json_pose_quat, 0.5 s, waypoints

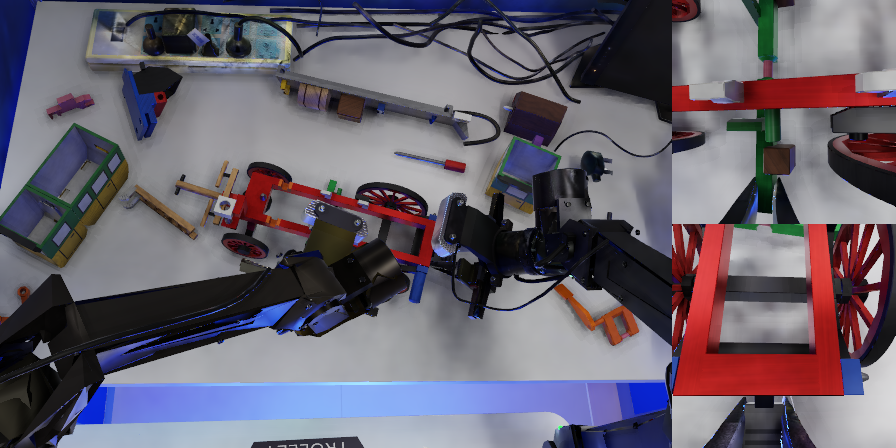R 280 -185 43, 22 67 -71, 95 -30 0, 22. L 250 -5 47, 44 8 -89, -32 -92 -24, 11. Camera -4 10 856, 38 -7 -92, -4 -100 6
{"right": {"position": [0.280, -0.185, 0.043], "rotation": [0.226, -0.745, -0.546, -0.310], "gripper": 0.022}, "left": {"position": [0.250, -0.005, 0.047], "rotation": [0.082, -0.956, 0.184, -0.215], "gripper": 0.011}}

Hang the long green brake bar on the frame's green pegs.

{"right": {"position": [0.280, -0.186, 0.043], "rotation": [0.225, -0.745, -0.546, -0.311], "gripper": 0.000}, "left": {"position": [0.255, -0.007, 0.051], "rotation": [0.078, -0.956, 0.182, -0.218], "gripper": 0.000}}
